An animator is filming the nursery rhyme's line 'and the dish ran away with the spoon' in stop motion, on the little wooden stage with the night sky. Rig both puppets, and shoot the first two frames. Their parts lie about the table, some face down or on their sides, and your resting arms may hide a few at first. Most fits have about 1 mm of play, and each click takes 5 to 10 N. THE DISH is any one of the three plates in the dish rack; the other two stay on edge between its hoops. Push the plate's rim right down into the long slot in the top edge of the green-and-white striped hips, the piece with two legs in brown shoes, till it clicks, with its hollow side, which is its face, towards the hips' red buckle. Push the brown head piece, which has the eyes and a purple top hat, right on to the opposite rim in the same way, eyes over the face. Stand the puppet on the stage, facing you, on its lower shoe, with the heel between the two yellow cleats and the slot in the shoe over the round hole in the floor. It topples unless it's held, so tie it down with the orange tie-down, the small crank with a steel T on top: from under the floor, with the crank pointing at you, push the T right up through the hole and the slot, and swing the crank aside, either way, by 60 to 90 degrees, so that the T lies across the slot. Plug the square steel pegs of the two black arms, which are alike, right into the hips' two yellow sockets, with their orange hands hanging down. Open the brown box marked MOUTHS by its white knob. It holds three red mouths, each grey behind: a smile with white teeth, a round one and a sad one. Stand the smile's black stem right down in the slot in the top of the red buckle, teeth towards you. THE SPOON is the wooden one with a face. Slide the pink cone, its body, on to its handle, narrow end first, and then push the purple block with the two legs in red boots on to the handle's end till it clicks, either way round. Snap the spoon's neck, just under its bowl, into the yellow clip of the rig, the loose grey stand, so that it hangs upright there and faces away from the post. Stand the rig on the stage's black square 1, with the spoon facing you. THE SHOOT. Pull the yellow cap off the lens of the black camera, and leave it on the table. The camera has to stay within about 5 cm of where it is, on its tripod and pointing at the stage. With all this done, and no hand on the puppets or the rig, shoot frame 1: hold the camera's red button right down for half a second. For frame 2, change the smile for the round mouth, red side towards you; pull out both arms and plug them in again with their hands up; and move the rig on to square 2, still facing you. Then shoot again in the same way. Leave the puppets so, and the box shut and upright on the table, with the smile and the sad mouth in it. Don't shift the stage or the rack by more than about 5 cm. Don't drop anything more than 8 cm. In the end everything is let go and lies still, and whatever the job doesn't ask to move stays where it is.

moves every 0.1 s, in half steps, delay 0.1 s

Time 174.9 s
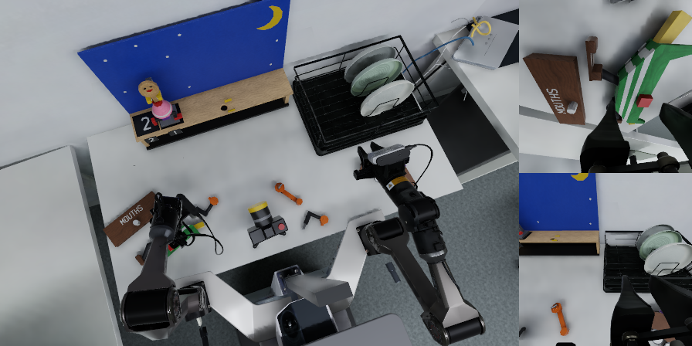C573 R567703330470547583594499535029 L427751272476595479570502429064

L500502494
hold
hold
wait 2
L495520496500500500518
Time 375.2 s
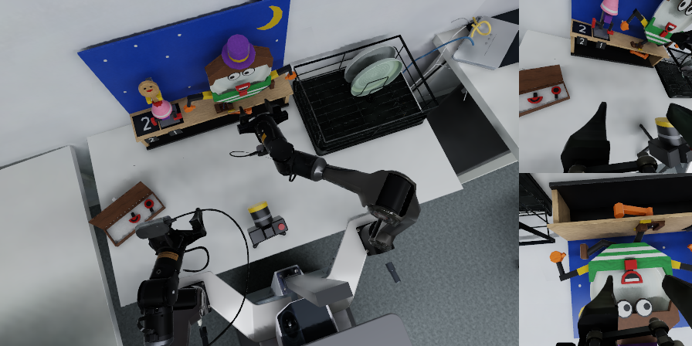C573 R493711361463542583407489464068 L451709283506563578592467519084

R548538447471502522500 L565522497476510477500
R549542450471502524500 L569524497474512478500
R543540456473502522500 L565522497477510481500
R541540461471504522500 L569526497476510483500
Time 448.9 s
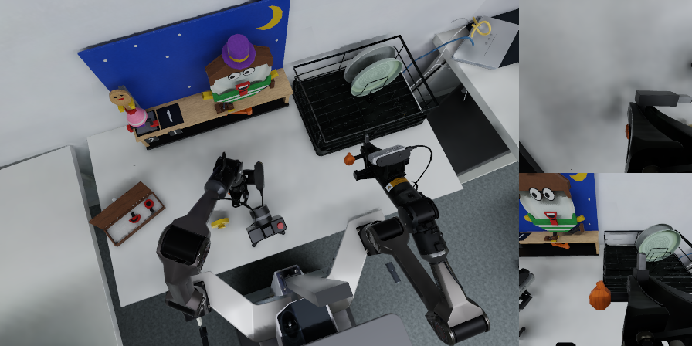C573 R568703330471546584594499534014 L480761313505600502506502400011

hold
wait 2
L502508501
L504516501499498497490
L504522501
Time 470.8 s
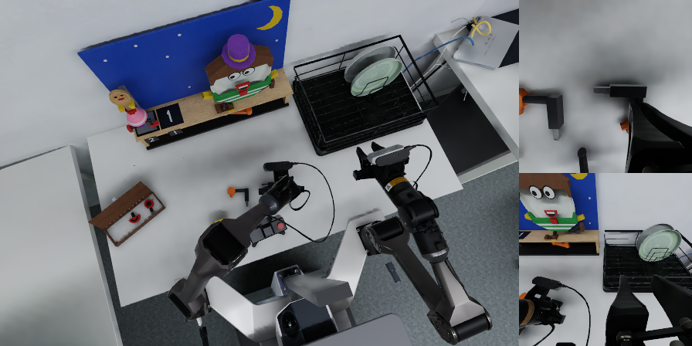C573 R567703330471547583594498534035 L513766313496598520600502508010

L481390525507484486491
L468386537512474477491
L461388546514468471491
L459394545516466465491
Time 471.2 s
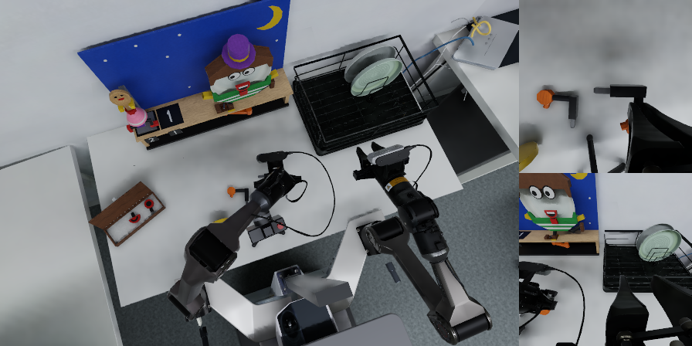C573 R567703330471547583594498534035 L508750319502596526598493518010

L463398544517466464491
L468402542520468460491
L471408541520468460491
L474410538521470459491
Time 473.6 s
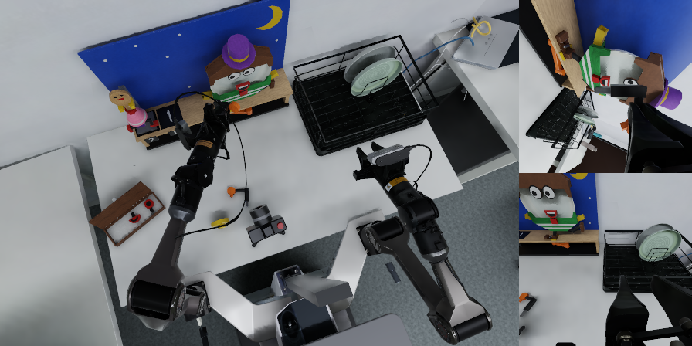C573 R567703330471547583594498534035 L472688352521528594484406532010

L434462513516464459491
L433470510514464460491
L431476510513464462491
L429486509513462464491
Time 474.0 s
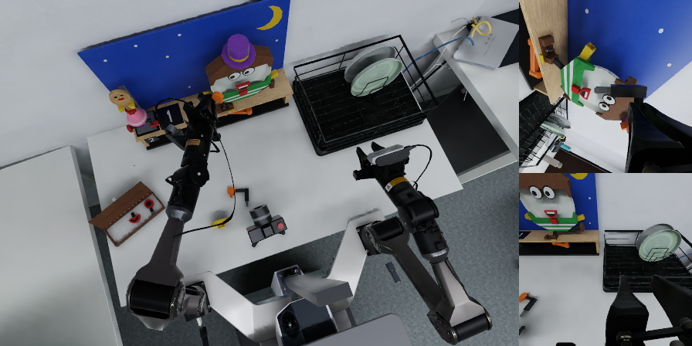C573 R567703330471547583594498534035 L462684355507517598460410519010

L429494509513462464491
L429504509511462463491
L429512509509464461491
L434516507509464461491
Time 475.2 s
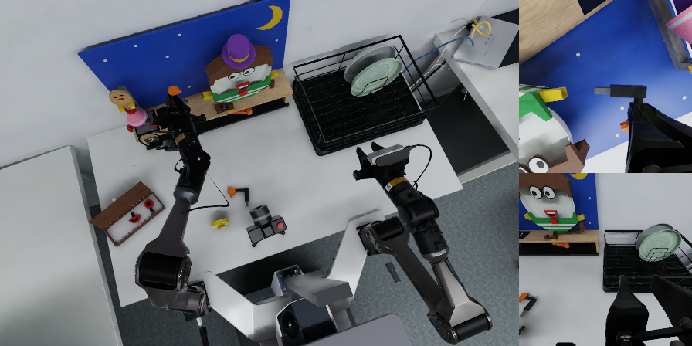C573 R567703330471547583594498534035 L435696361459517589418452471010

L516510520509494475491
L517502517508496484491
L519498513506498489491
L521498512505500491491
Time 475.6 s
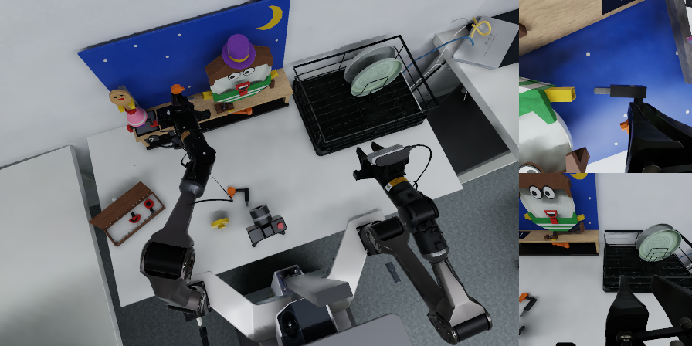C573 R567703330471547583594498534035 L437699364457518589414460467010

L522498510505500491491
L522498510505500491491
L520498509505500493491
L514494507504500495491
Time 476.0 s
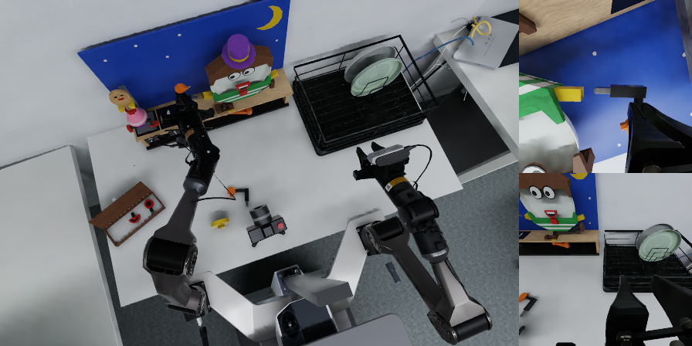C573 R567703330471547583594498534035 L439701365458519589413463467010

L511492504
L508490503
L508490503
L508490503
L508490503
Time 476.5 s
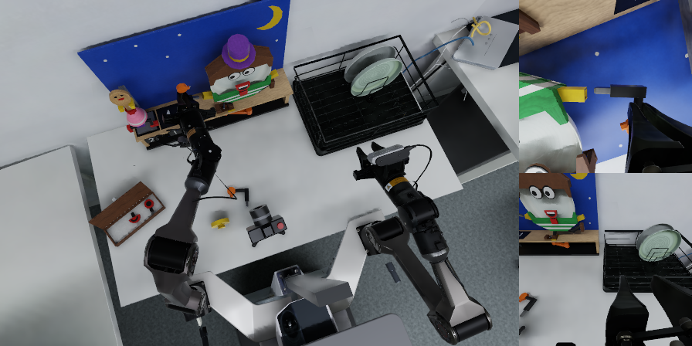C573 R567703330471547583594498534035 L440701366458519589413463467010

L508492501
L504494499
hold
hold
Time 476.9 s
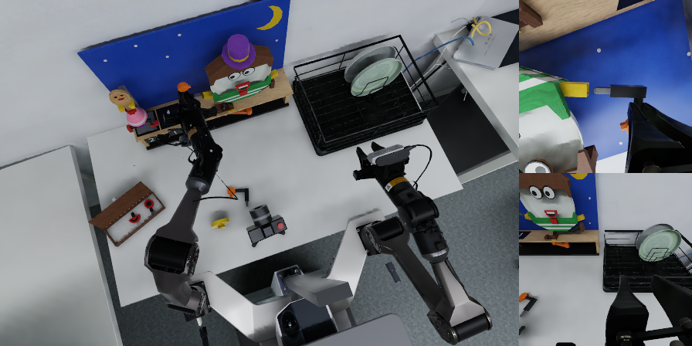C573 R567703330471547583594498534035 L441700366458518589413464466010

hold
L500498500497498501491
L500498500493498502491
L504500501493498502491
L506506502
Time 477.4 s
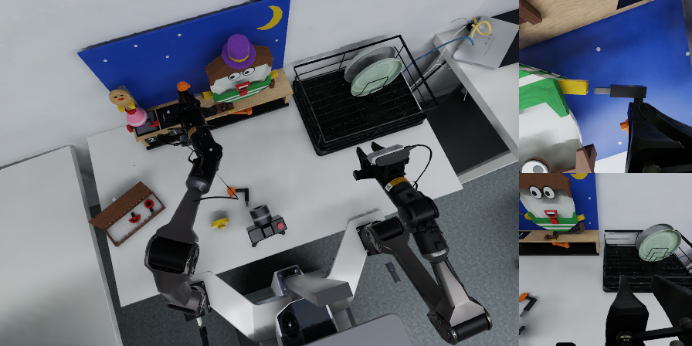C573 R567703330471547583594498534035 L441699366457519588413465466010

L508508503
L509510505
L511510506
L511510506
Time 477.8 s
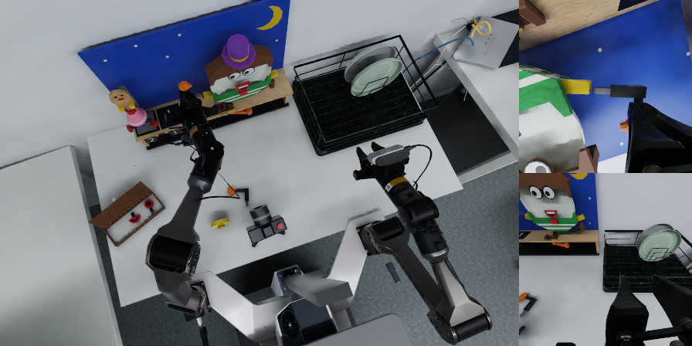C573 R567703330471547583594498534035 L442700366457520588413464466010

L511510506
L511508506
L509508503
L509508503
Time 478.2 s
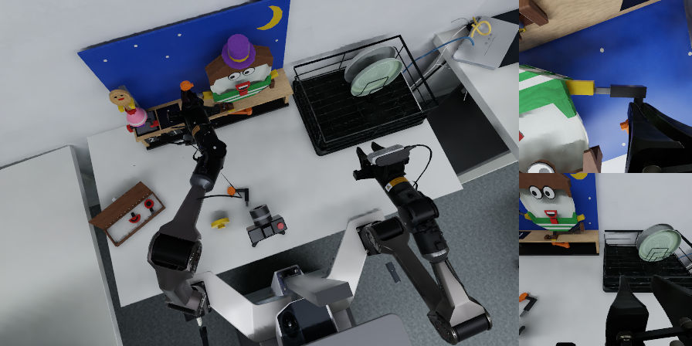C573 R567703330471547583594498534035 L443700367456520587414464465010

L509508503
L509508503
L509508503
L509508503
L509508503
L508508503
L508508503
L508506503
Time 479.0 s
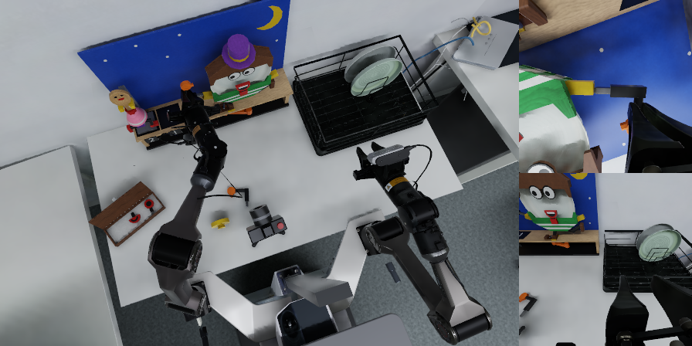C573 R567703330471547583594498534035 L443700367455520587414463464010

L508506503
L506506502
L504504501
L504504501
L504504499
L504504499
L504504501
L504504501
L504504501
L504504501
L504502501
L502502501
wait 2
L492494497500498500491
L483488494
L477486492
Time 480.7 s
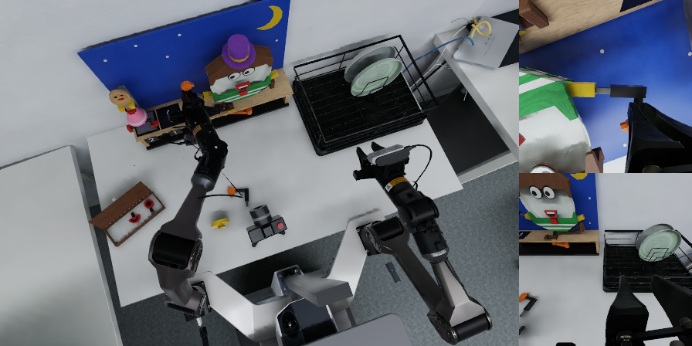C573 R567703330471547583594498534035 L443701367456521587414463465010

L472482490
L466478488504492501491
L462476487506490502491
L462474489506490502491
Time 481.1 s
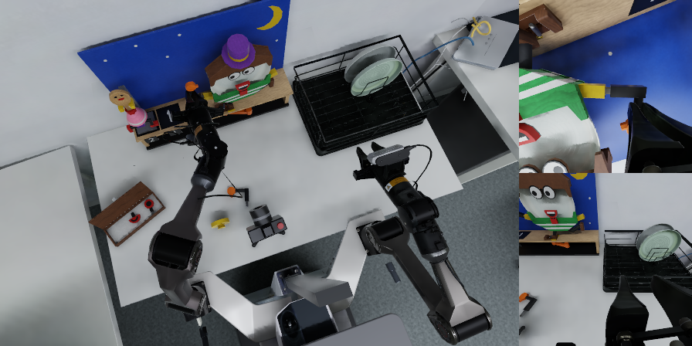C573 R567703330471547583594498534035 L445702367460523589412463470010

L462474489506490502491
L462474489505490504491
L462474489505490504491
L463476489505490504491
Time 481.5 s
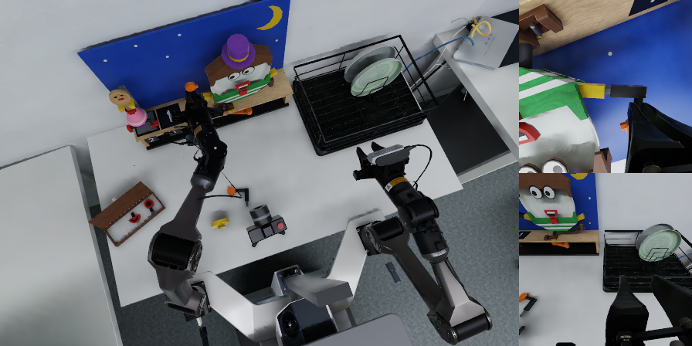C573 R567703330471547583594498534035 L445702367460523589412464469010

L471478492505490504491
L482484496503494503491
L492490497
L502494501
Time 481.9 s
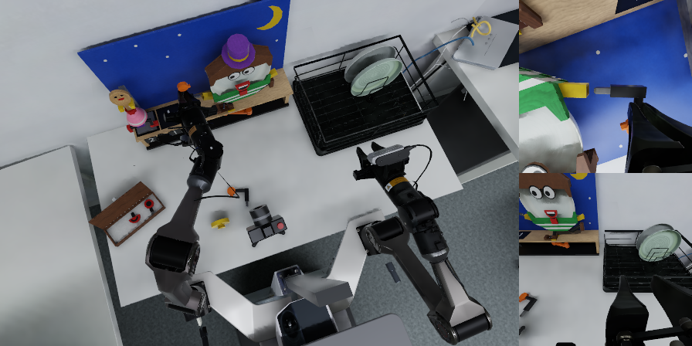C573 R567703330471547583594498534035 L440700366456521587414463465010

L504496501
L504498501
L504500501
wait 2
L503500499
L503502497502498501491
L506502496
L506506494
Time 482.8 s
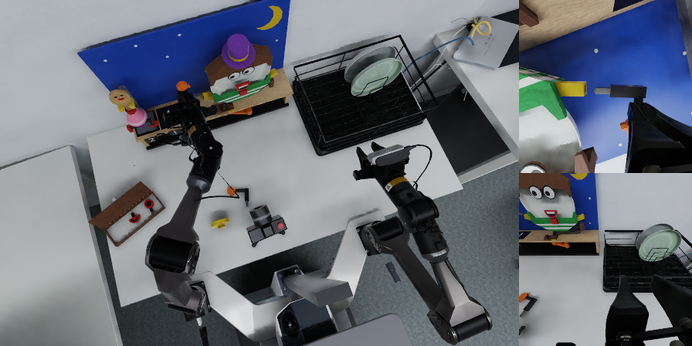C573 R567703330471547583594498534035 L440699366455520587414463465010

L508510496
L510512497
L511512500
L513514500
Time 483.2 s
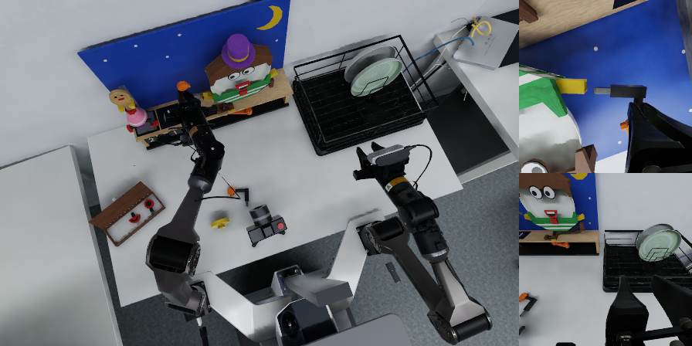C573 R567703330471547583594498534035 L441698365455519587415463464010

L514516503
L513516505
L513518505
L513518505
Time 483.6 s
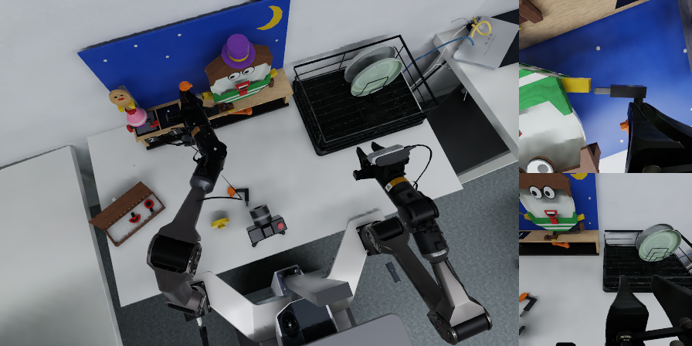C573 R567703330471547583594498534035 L443699366455518587415462464010

L511516504
L507514505
L505512504
L506514502
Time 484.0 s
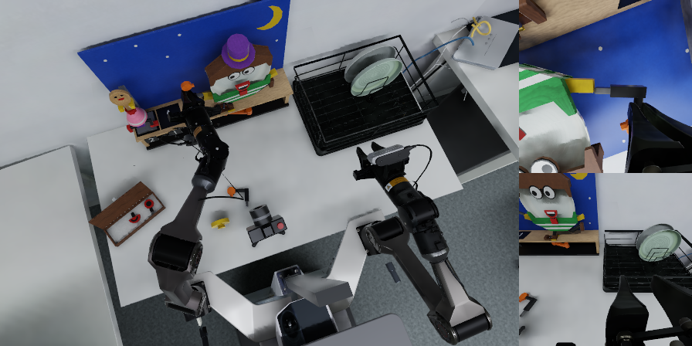C573 R567703330471547583594498534035 L443699366455518587415462464010

L506514502
L504514501
L504512501
L506510502
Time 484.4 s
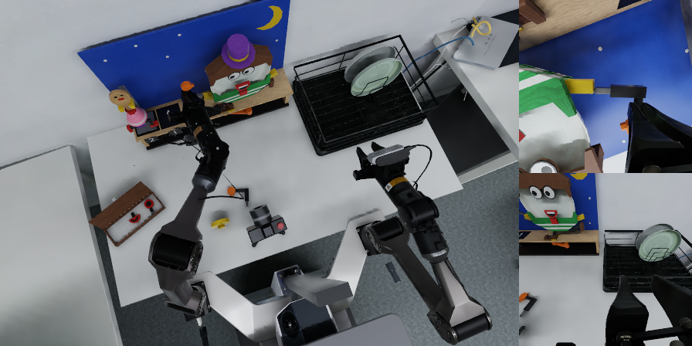C573 R567703330471547583594498534035 L443699366454518587415462463010

L506510502
L506508500
L506506500
L506506500
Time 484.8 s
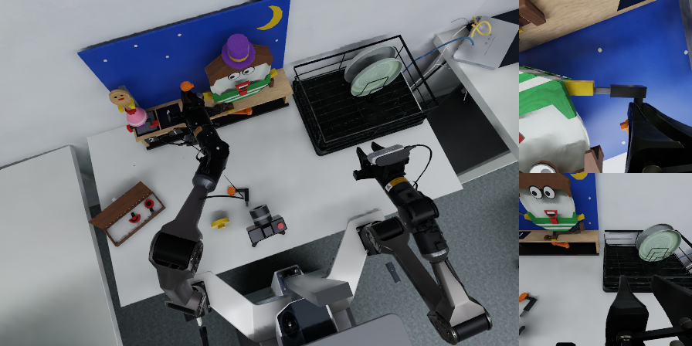C573 R567703330471547583594498534035 L443700366453519587415463462010

L506506500
L506504502
L506504502
L506504500
L504504499
L504502501
hold
L492494497499498502491
L483488494
L479486493
L475482491
L473480493
L471476492506494502491
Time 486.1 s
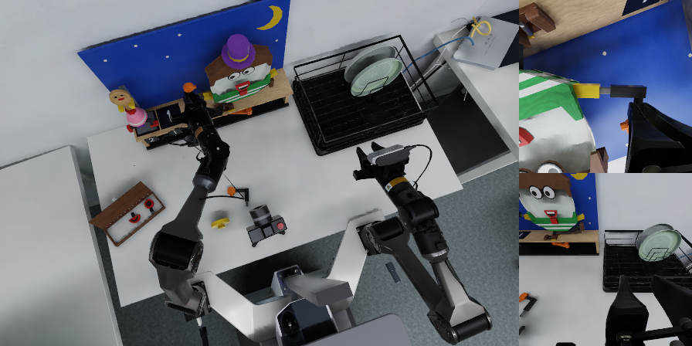C573 R567703330471547583594498534035 L444701366456521587414462465010

L473476493506494502491
L473476493506494502491
L471476492506494502491
L471476492505494504491
L475478493505496504491
L482484496
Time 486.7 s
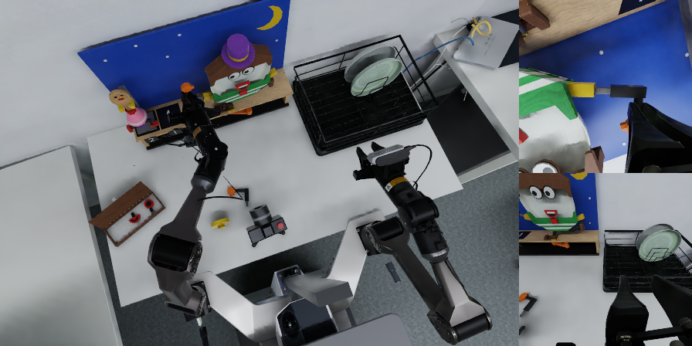C573 R567703330471547583594498534035 L442700366455520587414463464010

L491492497
L496498499
hold
hold
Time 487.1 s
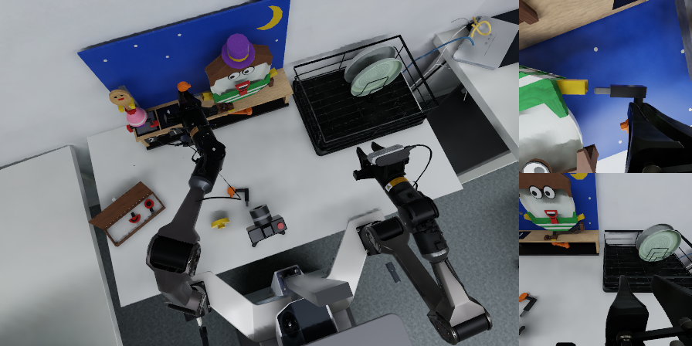C573 R567703330471547583594498534035 L441699365454518587415462463010

L501502498
L501504498
L501506496
L501506496
L503506497500498500491
L503504499
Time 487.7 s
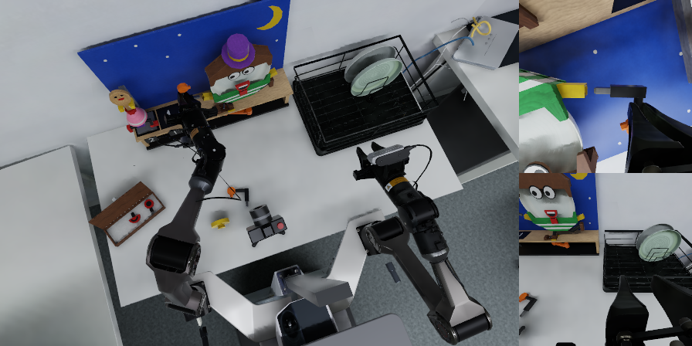C573 R567703330471547583594498534035 L440700365454518587415462463010

L504502499
L510504501
L513506505
L517508506
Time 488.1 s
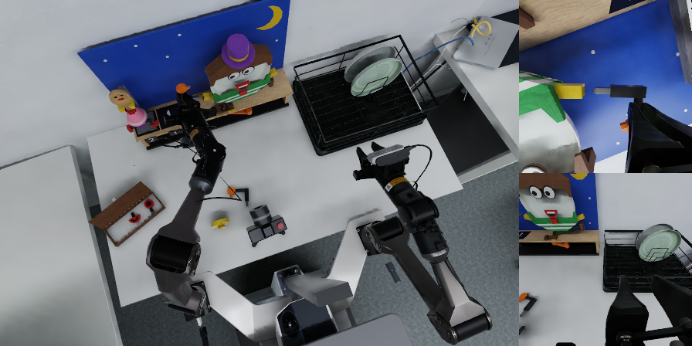C573 R567703330471547583594498534035 L440699364452518586416462461010

L516510508
L518510508
L518508508
L518506508
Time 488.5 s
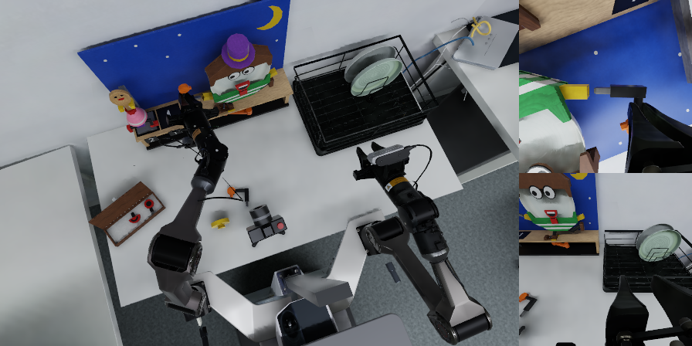C573 R567703330471547583594498534035 L442700365453518586416461462010

L514506507
L511506506
L509506505
L509506505
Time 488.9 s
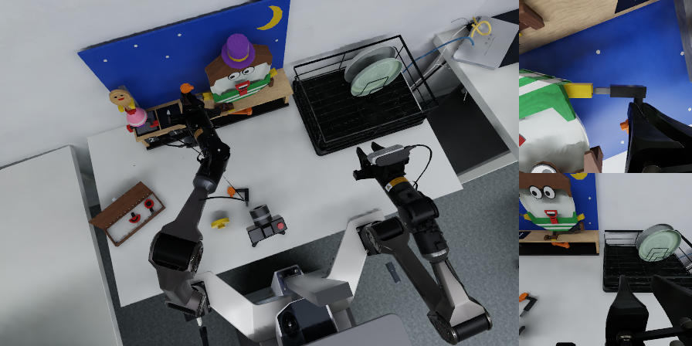C573 R567703330471547583594498534035 L443700365453517586416461462010

L509506505
L507506505
L503504503
hold
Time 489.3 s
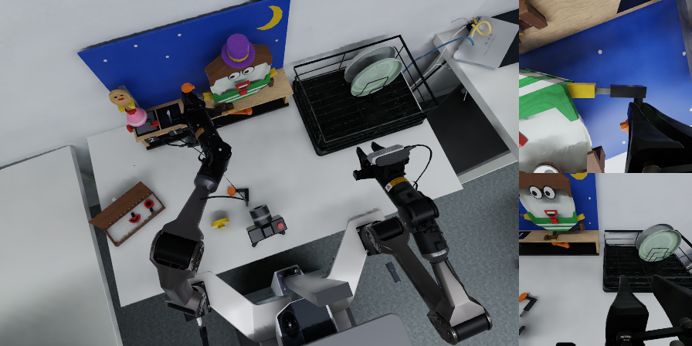C573 R567703330471547583594498534035 L443701366453518586416462462010

hold
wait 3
L504502501
L508504503
L508504503
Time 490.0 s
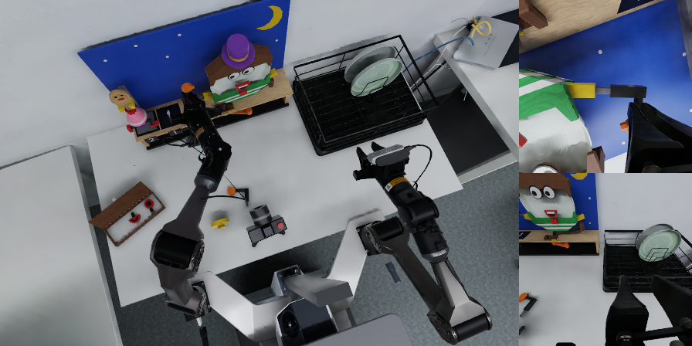C573 R567703330471547583594498534035 L443701366452518586416462461010

L508504503
L506502502
hold
hold
